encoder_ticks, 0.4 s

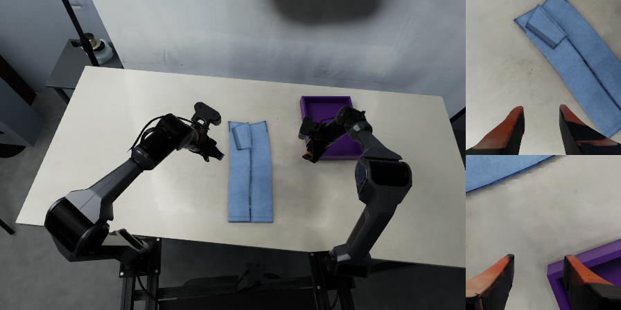R joints -6 118 -79 20 60 -82, 385 -234 73, 1 30 -95, 94 -33 -10, 50. L joints -38 82 -70 6 60 -5, 300 113 218, 36 -21 -91, -52 -85 -1, 35. Camera -104 21 952, 46 1 -89, 7 -100 2
1975,3386,1145,2277,2731,1112,50,1620,2982,1246,2113,2730,1988,35

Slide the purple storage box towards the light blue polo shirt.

1933,3400,1095,2105,2760,988,50,1620,2982,1246,2112,2730,1988,36
